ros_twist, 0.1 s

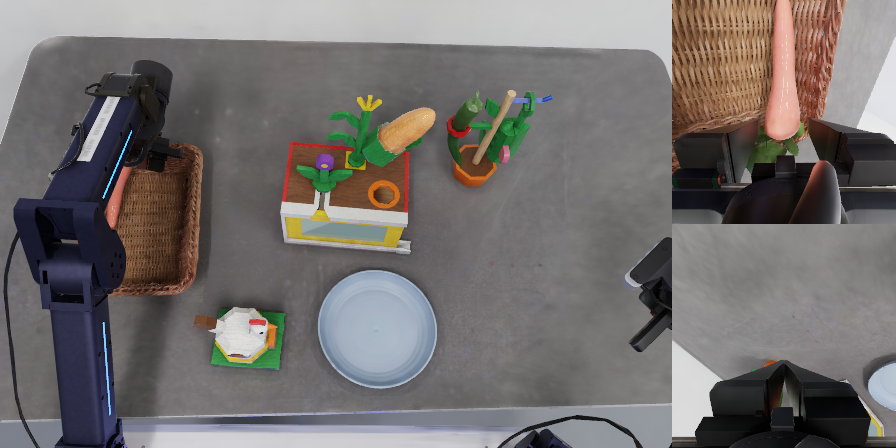R 225 -420 237, 47 0 -88, -64 69 -34, 0. L 501 361 68, 13 49 -86, -8 87 48, 49. Camera 11 10 865, 43 -3 -90, 0 -100 4

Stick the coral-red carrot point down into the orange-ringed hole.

right_twist: {linear: {x: 0.000, y: 0.000, z: 0.000}, angular: {x: 0.00, y: 0.00, z: 0.00}}
right_gripper: {position: 0.000}
left_twist: {linear: {x: 0.002, y: 0.017, z: -0.021}, angular: {x: 0.00, y: 0.00, z: 0.00}}
left_gripper: {position: 0.050}
